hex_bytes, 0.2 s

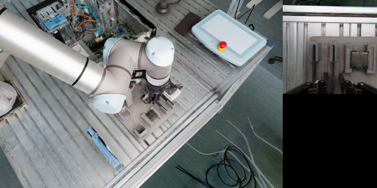R 42 739 362, 0 100 1, -74 0 -67, 25. Camera 770, -1 89 46, 100 2 0

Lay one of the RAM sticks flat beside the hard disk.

7FD7FF7FB7F98147FFFFF
